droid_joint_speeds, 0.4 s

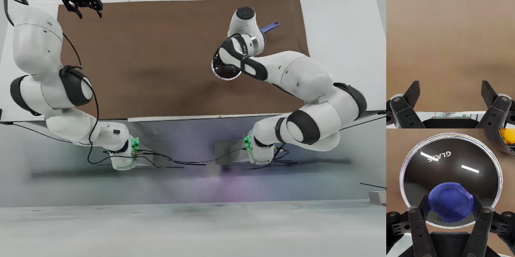R joints 10 -21 15 -142 7 123 5, 383 -215 154, 1 2 -100, 29 -96 -1, 62. L joints -6 -2 5 -95 -1 90 2, 533 438 329, -7 -2 -100, 1 -100 2, 87. Camera -185 0 1137, 21 -1 -98, -4 -100 0

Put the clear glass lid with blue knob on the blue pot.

[-0.11, 0.21, -0.08, 0.22, -0.06, -0.01, -0.03, 0.75, 0.00, 0.00, 0.00, 0.00, 0.00, 0.00, 0.00, 0.00]
